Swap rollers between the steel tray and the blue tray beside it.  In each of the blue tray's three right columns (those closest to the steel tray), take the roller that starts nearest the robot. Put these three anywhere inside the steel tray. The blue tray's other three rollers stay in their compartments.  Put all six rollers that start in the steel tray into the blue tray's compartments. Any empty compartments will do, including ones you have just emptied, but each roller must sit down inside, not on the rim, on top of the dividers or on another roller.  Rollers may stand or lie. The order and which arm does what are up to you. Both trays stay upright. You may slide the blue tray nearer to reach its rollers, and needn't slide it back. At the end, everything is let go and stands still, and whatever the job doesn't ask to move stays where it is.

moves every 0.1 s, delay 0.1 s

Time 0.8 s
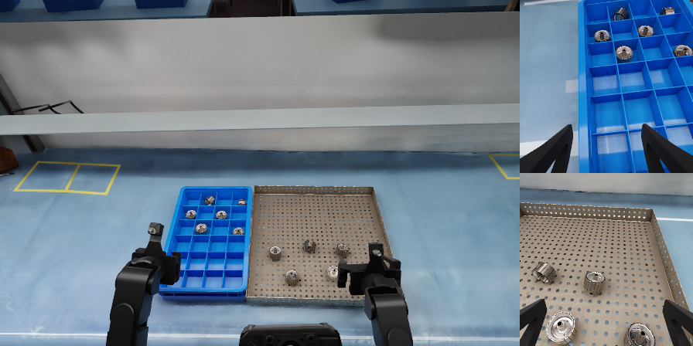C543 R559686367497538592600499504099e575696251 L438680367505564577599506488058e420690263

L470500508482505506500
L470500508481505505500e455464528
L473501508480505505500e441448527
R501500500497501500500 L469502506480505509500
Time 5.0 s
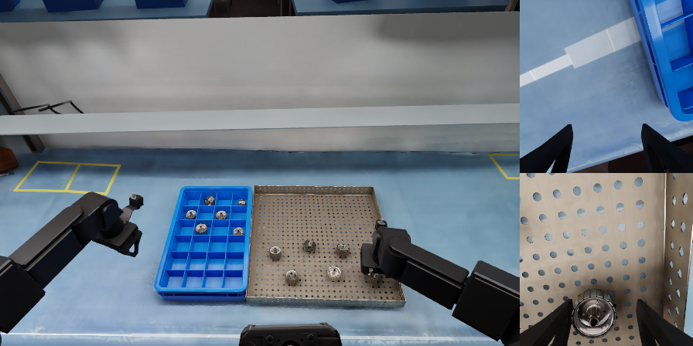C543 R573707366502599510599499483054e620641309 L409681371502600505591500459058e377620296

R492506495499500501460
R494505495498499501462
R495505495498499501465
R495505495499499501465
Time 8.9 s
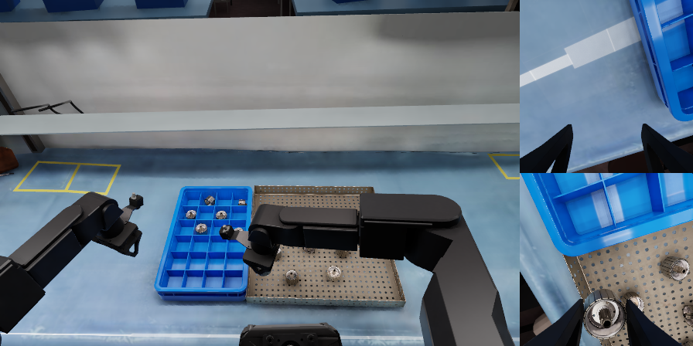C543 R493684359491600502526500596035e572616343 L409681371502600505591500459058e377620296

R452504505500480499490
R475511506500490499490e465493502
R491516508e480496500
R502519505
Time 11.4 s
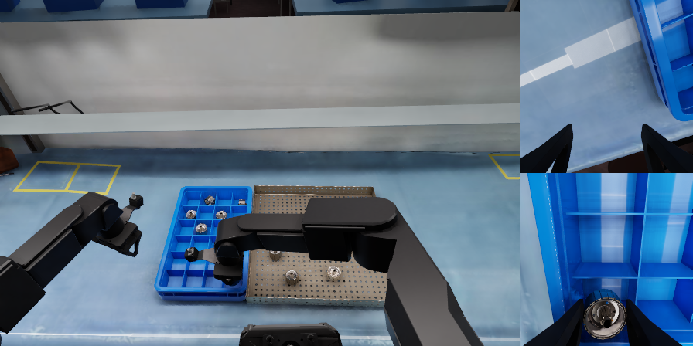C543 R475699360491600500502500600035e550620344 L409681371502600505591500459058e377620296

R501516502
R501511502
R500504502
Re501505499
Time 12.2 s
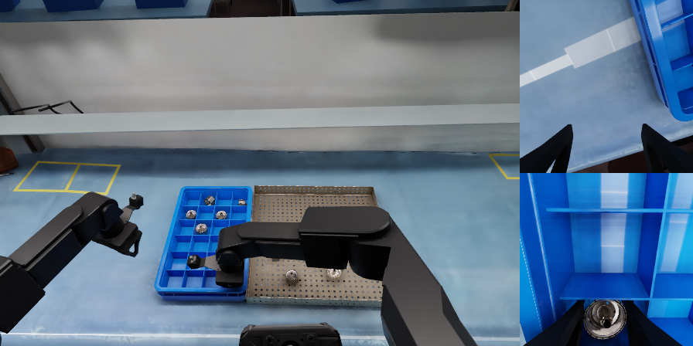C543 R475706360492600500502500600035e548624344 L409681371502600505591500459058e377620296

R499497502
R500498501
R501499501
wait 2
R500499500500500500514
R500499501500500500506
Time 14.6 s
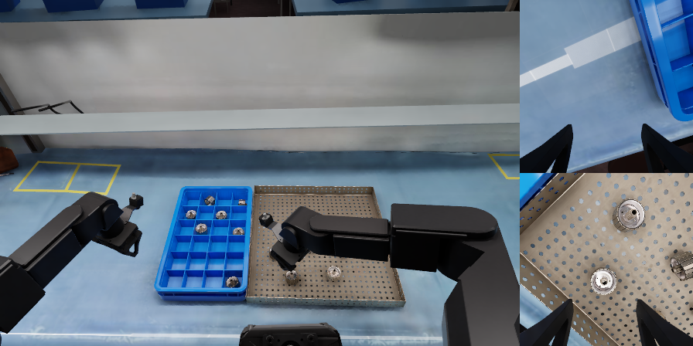C543 R518689367492599513571497571053e592619337 L409681371502600505591500459058e377620296

R564503495499530503500
R550505495499523503500
R538507496499517502500
R518513495499509502500
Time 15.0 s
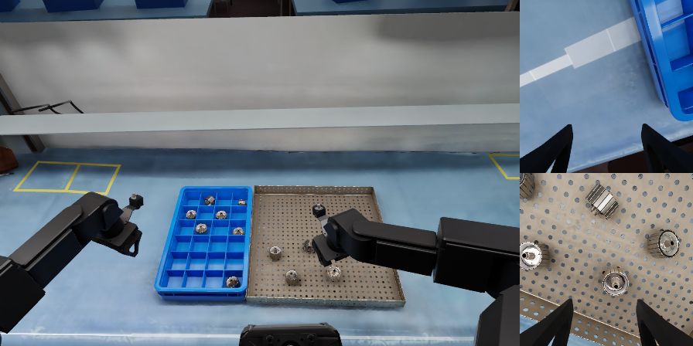C543 R543690368495598517593498537053e609621327 L409681371502600505591500459058e377620296

R505517495499503501500
R500521494
R500521496
R499517496e498515498
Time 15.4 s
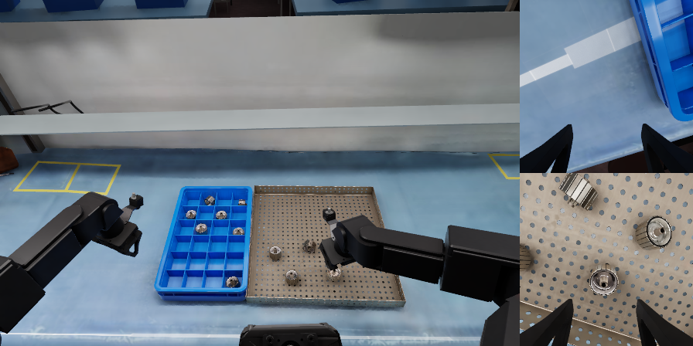C543 R546693367494598518595500533053e611624325 L409681371502600505591500459058e377620296

R499513497e498512498
R497508497
R497504499
R497503499
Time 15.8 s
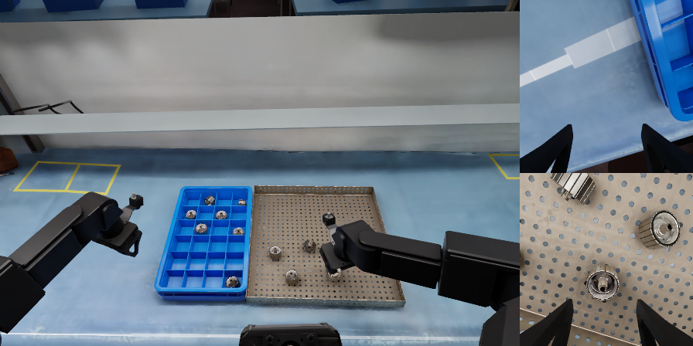C543 R546697367495598517595499533053e611627324 L409681371502600505591500459058e377620296

R497503499
R498503499
R498503499
R498503499
R499503498
R500502499
hold
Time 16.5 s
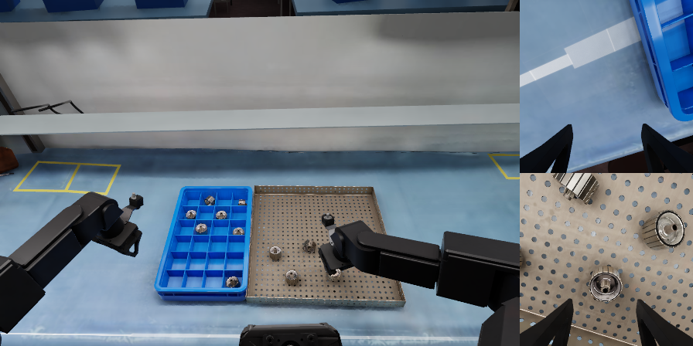C543 R546698366495599516595500533053e611628324 L409681371502600505591500459058e377620296

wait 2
R500507502
R500514504
R500522502
R500525501
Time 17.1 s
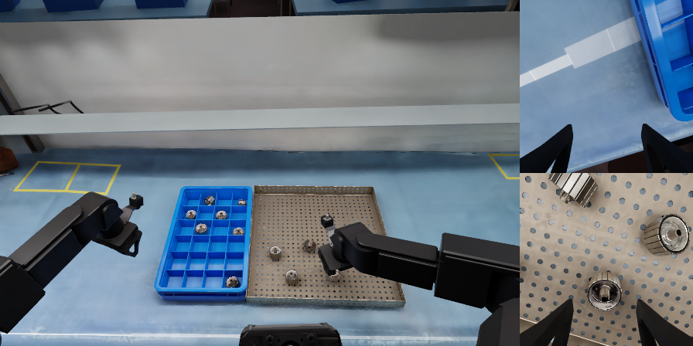C543 R545701368494598517594500533053e610629324 L409681371502600505591500459058e377620296

R501520500
R502513499
R501505500
R501502500
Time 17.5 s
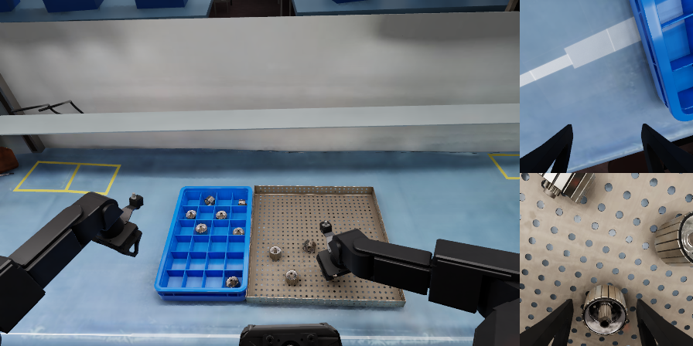C543 R545707368494599516595501532053e608633324 L409681371502600505591500459058e377620296

hold
hold
R500502499500499500460
R500502499500499500460
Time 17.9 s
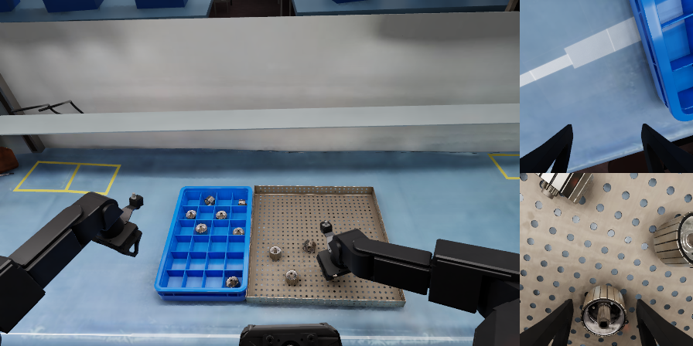C543 R545707368494598516595501532046e608633324 L409681371502600505591500459058e377620296

R501502499499500499461
R501501499500500499467
R501501500500500500467
R501501499499500500467
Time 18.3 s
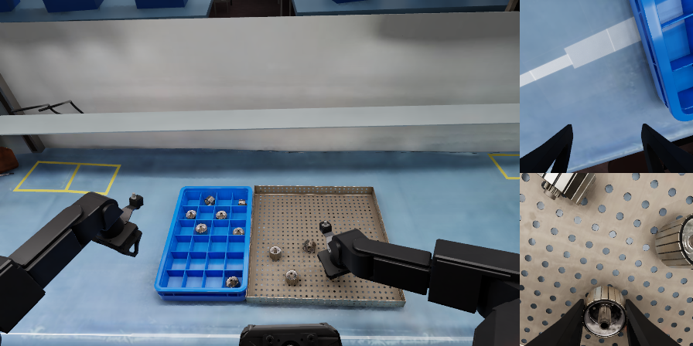C543 R545707368494598516595500533034e608633324 L409681371502600505591500459058e377620296

R501497499
R501492500
R501477500
R500464501
R498462505503499501490
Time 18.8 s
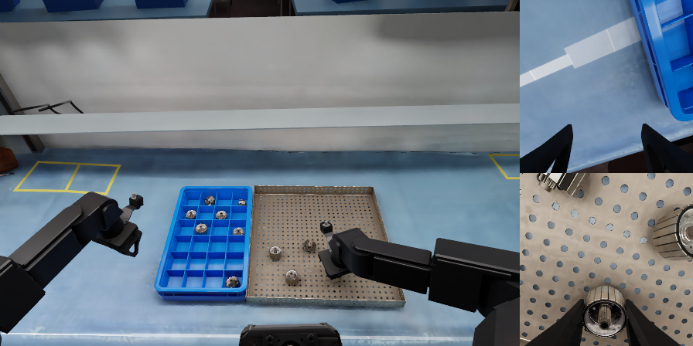C543 R545705367496599514595500532034e608632325 L409681371502600505591500459058e377620296

R500472505503499501490e507490498
R501486502e506497496
R501491502
R501495500
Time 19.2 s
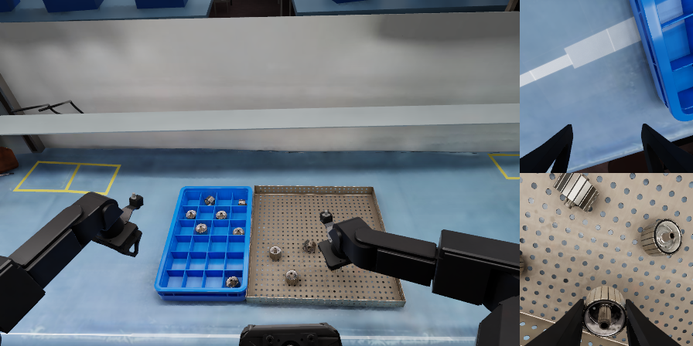C543 R545697368495599516594499533034e610628325 L409681371502600505591500459058e377620296

R501496500
R501496500
R501496500
R501496500
R501497500
hold
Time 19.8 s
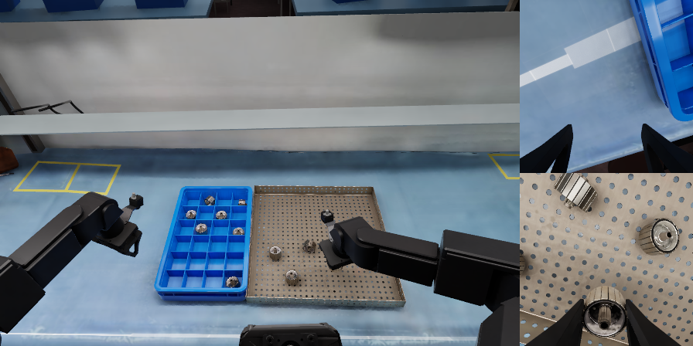C543 R545697368495599516595499533034e610628325 L409681371502600505591500459058e377620296

hold
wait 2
R495493500500498500490
R489486500500496500490
R466472500501486501490
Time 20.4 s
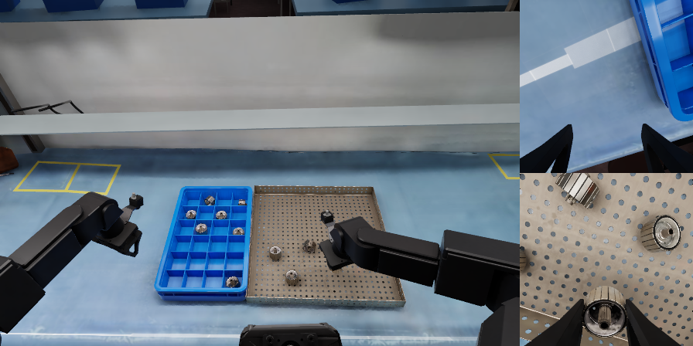C543 R545696367495599515594500533034e610628324 L409681371502600505591500459058e377620296

R447461501502478501490
R426471499503471501490
R421488495502469500490
R426501493500471498490
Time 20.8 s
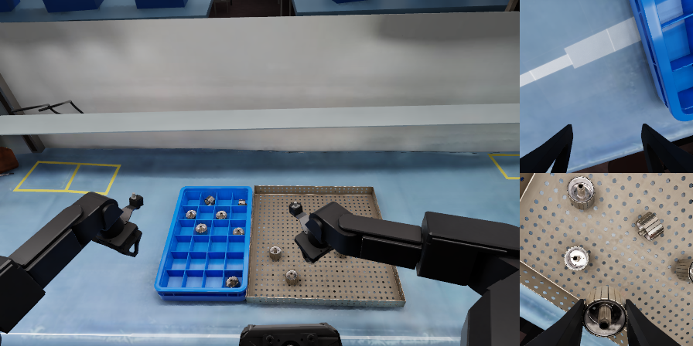C543 R528684367489598514582501557034e603622331 L409681371502600505591500459058e377620296

R430502499501472498490
R431498504502473499490
R430498504502473499490
R430500503502473499490
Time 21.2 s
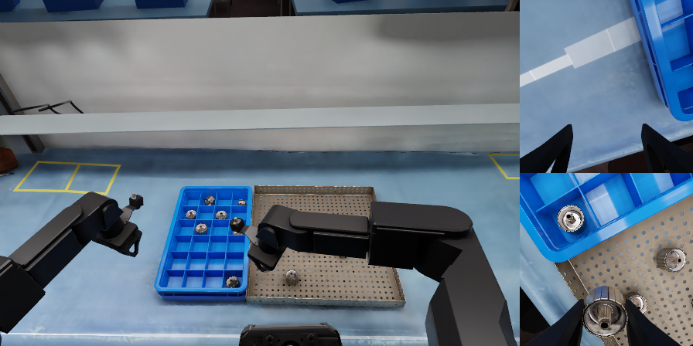C543 R495684361483598506543502590034e577621341 L409681371502600505591500459058e377620296

R430501503502474499490
R442502505502479498490
R452502507502484498490
R474508509501492498490
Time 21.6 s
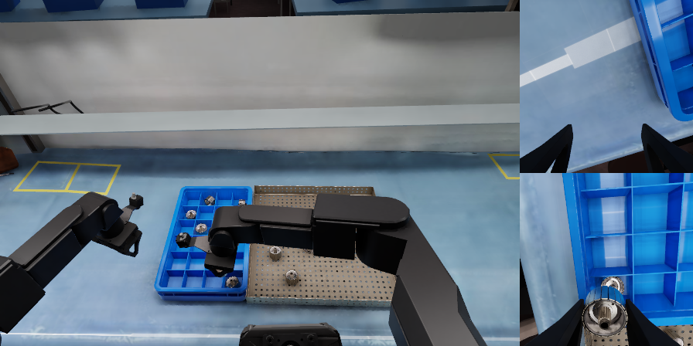C543 R468685358481598500505501600034e553619345 L409681371502600505591500459058e377620296

R491513511
R501518508
R502522504
R502519500
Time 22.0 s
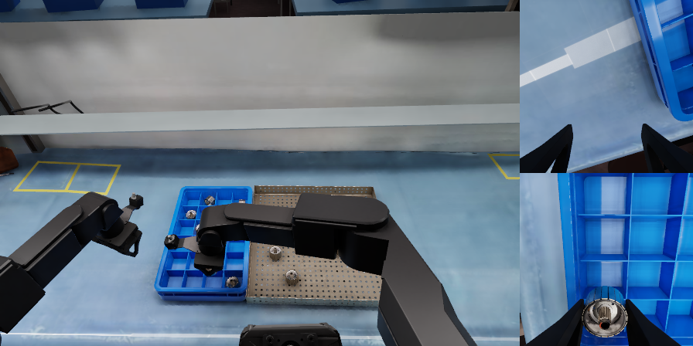C543 R463687360482598500502500600034e546619344 L409681371502600505591500459058e377620296

R500513499
R499506500
R498504500
R498504499
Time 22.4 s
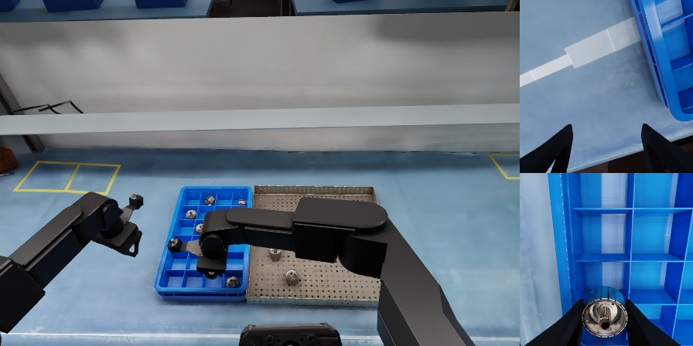C543 R464692361482598499502501600034e545621344 L409681371502600505591500459058e377620296

R498504499
R498504499
R498504499
R498503498
R499502499
hold
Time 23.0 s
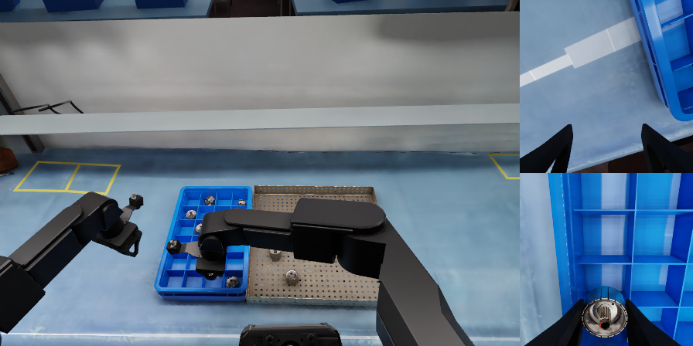C543 R463692360483599500502501600034e544621344 L409681371502600505591500459058e377620296

hold
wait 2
R499505500
R499510500
R500517499
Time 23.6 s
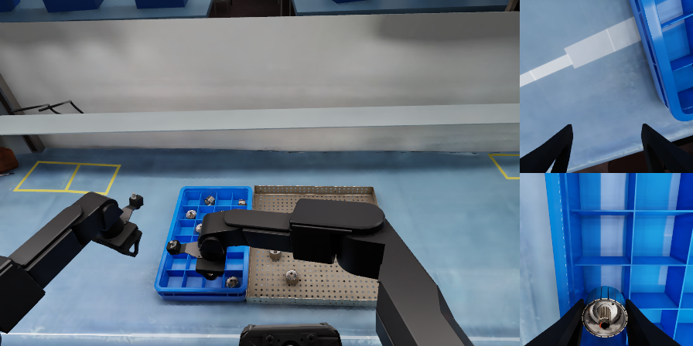C543 R463693361483599500502500600034e544621344 L409681371502600505591500459058e377620296

R500519499
R501520500
R500520501
R501515501
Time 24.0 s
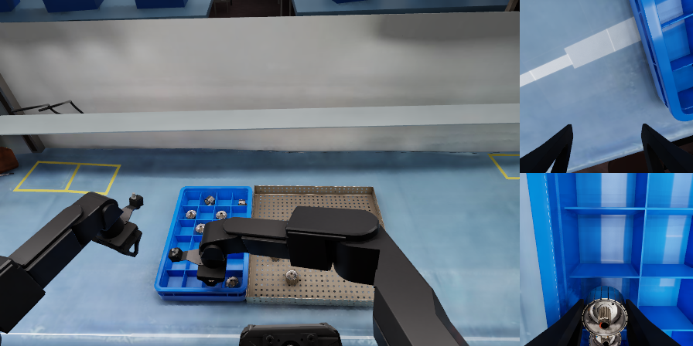C543 R463701360483599500502500600034e542626342 L409681371502600505591500459058e377620296

R501511501e500512497
R501504501e502508498
R498500499
R498496501
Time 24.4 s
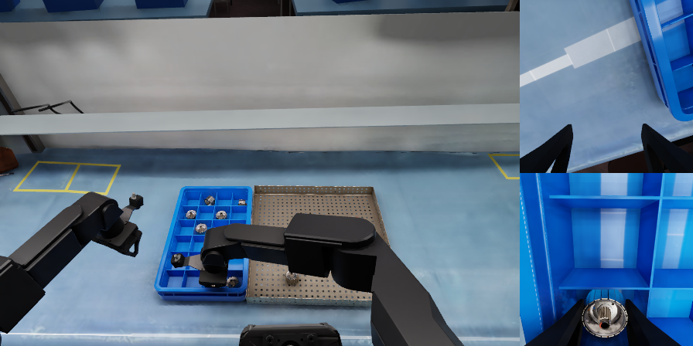C543 R463706360484599500501500600034e541629342 L409681371502600505591500459058e377620296

R499496502
R499495502
R499496502
R499496502
R500497501
R500498501
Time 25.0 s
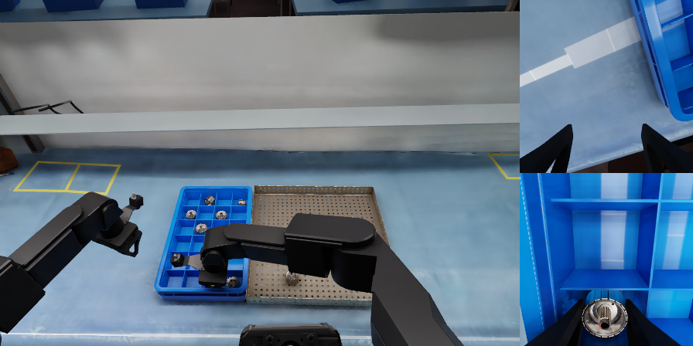C543 R463705360484599500502500600034e541629341 L409681371502600505591500459058e377620296

R500498501
R500499502
R500499501
R501499501
R501499501
R500499501
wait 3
R500500500500500500514
R500500500500500500507
R500500500500500500506
hold
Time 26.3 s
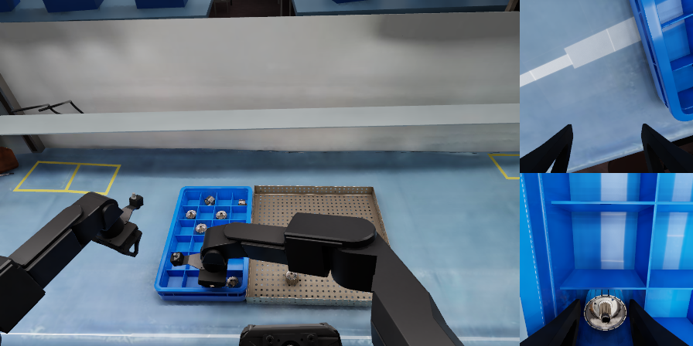C543 R463705360483599500502500600041e541629342 L409681371502600505591500459058e377620296

hold
hold
R500495500
R500488500
R501471501
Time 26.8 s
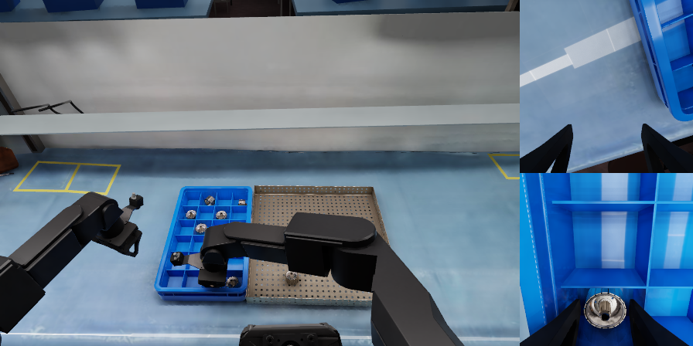C543 R463704360484599500502501600041e542628342 L409681371502600505591500459058e377620296

R502458501501501501500
R517465506502508502500
R532479509502516501500
R552495509500524501513
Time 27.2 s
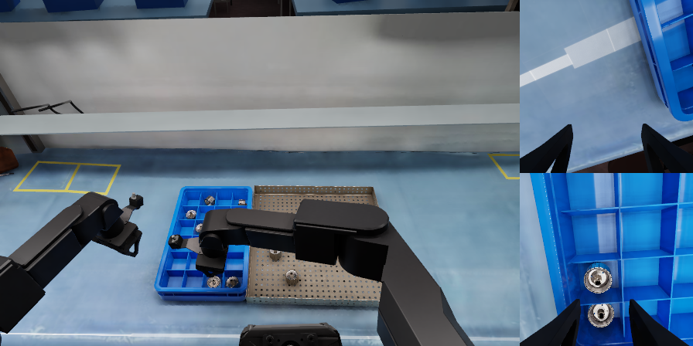C543 R466690363483598504513499599041e549623344 L409681371502600505591500459058e377620296

R559501509500529502513
R562505506500530502508
R561507504500530501500
R559504505500530502500
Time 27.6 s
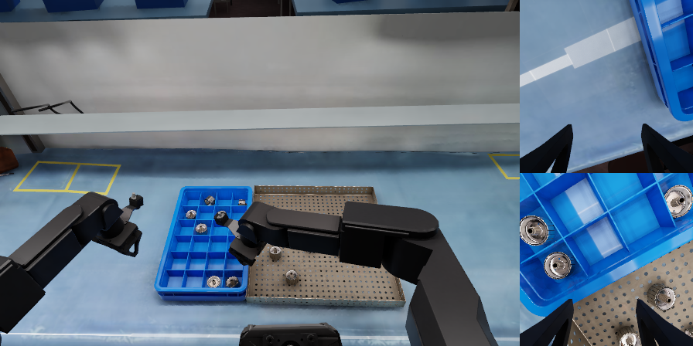C543 R488689370485598512551497586053e568625343 L409681371502600505591500459058e377620296

R559503508501530502500
R561505510501531501500
R562506510501532501500
R561505510501531502500
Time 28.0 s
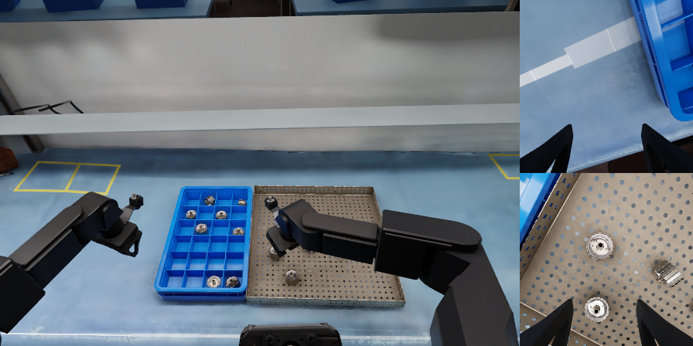C543 R516689377492597521588497547053e587628337 L409681371502600505591500459058e377620296

R562505511501532502500
R562505512501533501500
R561506511500532501500
R550507509500526501500
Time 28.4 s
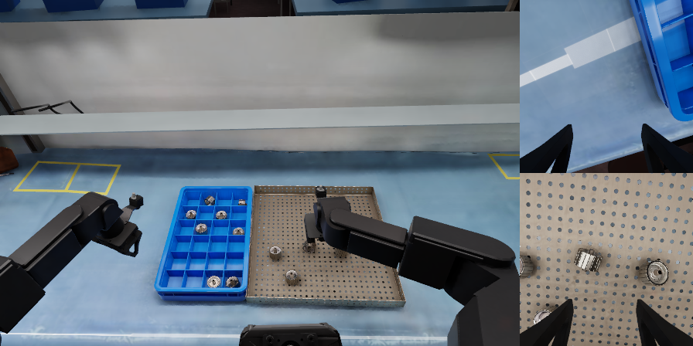C543 R540688383500597526600500501053e599631331 L409681371502600505591500459058e377620296

R544510508499521500500
R524517502499512500500
R511522499499505500500
R504526495497502500500
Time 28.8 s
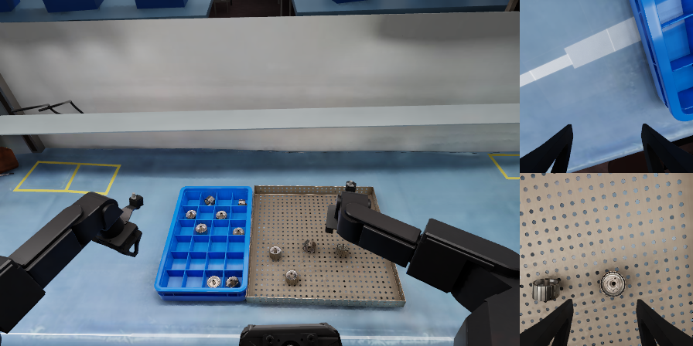C543 R553690387505596527597501477053e603633328 L409681371502600505591500459058e377620296

R503525496
R501518497
R498513496
R497509496
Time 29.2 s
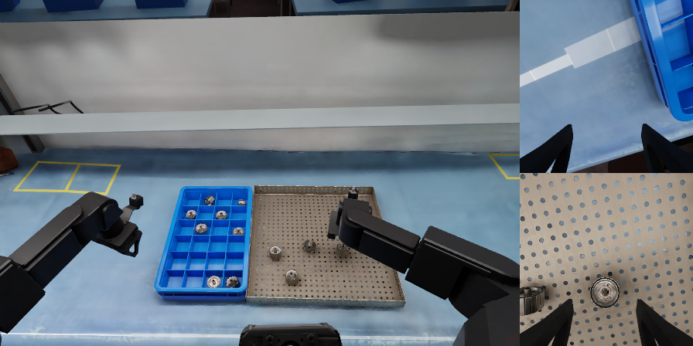C543 R555696387506596526597500475053e603636327 L409681371502600505591500459058e377620296

R498508497
R498507496
R498508496
R497507496
R498508496
R498506497
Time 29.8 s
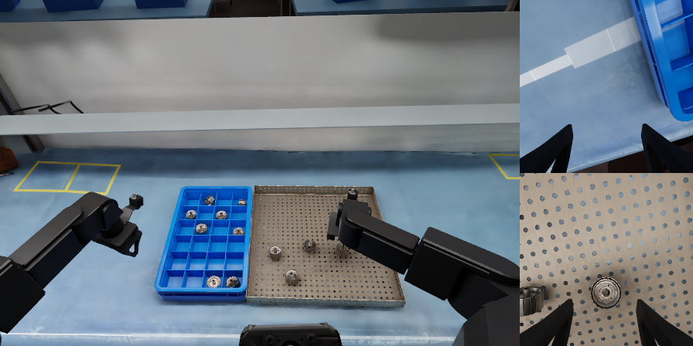C543 R555696387506597525597500475053e602637327 L409681371502600505591500459058e377620296

R500503498
hold
hold
R500508499
R500515498
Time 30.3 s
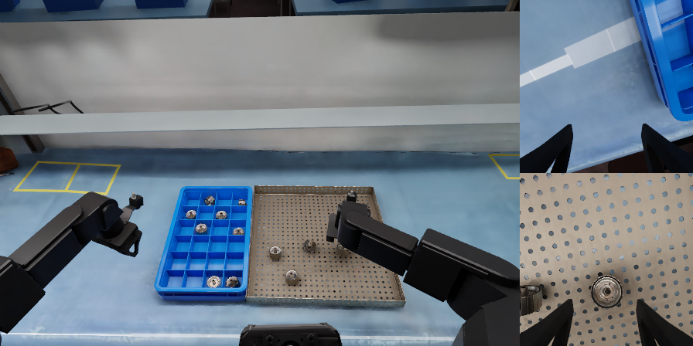C543 R554698386506597525597500476053e602638326 L409681371502600505591500459058e377620296

R500524497
R500527498
R500520499
R500513499
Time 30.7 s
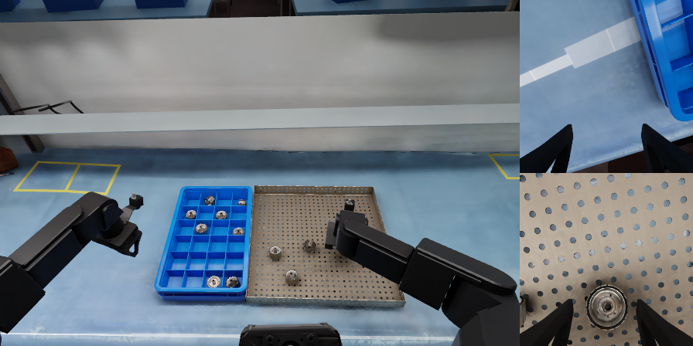C543 R554705386506597525597500476053e601643325 L409681371502600505591500459058e377620296

R501504501
hold
hold
hold
